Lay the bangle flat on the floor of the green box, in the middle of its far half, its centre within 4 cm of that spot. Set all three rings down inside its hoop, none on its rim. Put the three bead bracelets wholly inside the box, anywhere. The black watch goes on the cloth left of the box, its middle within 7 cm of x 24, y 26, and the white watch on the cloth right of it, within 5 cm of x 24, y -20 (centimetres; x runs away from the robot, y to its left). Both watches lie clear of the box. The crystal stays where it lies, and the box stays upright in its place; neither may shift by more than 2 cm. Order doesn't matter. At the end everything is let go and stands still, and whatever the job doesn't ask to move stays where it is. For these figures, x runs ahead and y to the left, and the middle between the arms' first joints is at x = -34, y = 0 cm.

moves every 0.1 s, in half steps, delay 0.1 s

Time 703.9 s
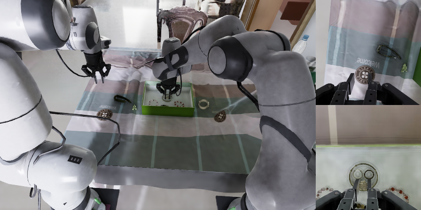C546 R519696457500600500600500494018e562567364 L431658444500600499599501511030e435536338

R499498496
hold
hold
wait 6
R501500496498502500540
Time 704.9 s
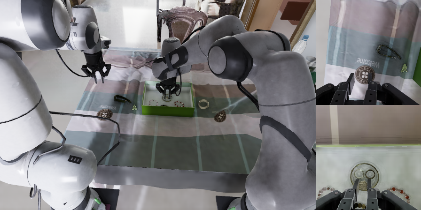C546 R519696457500600500600500494018e562567364 L431658444500600499599501511030e435536338

R501498496498502500540
R501498496498500500540
R501498496500500500540
R501482494500500500540
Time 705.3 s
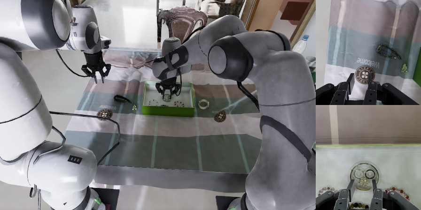C546 R519696456500600500600500494040e563567364 L431658444500600499599501511030e435536338

R500466490500500500540
R500436478500500500534
R502412467500500498526
R502394455500500498517
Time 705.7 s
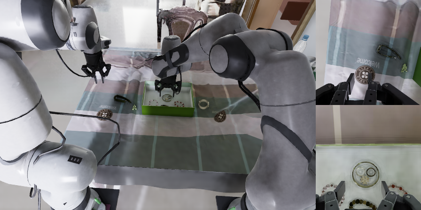C546 R518692456500600500600500494075e563565363 L431658444500600499599501511030e435536338

R505386448500502498508
R505386442
R505390440
R505426452
